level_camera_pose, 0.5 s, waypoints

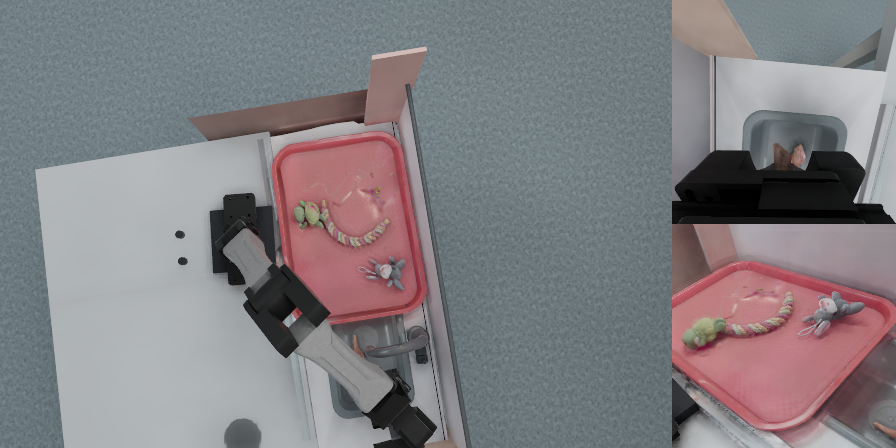R 87 1132 -202, 5 97 -22, -97 0 -24, 21. Camera 1168, 0 99 11, 100 0 0
R522783199505597478403500476021

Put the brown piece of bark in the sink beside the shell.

R523801199502598479401499483000
